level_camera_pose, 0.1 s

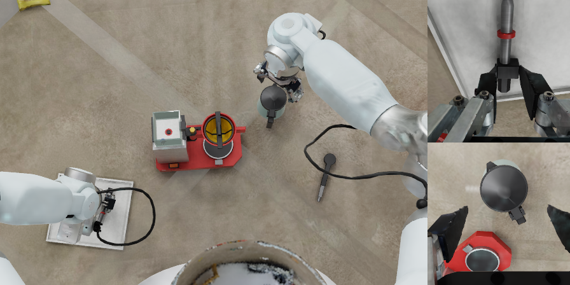R 150 1308 469, 0 100 0, 79 0 -61, 78. L -267 1416 227, 5 98 17, -95 -1 31, 22. Camera 1435, 0 97 25, 100 0 0
R537827367500600500579500439078 L433854307505598517405499531022

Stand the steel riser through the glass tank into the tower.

R537825366496600500586504449037 L434847307505598517406499534000
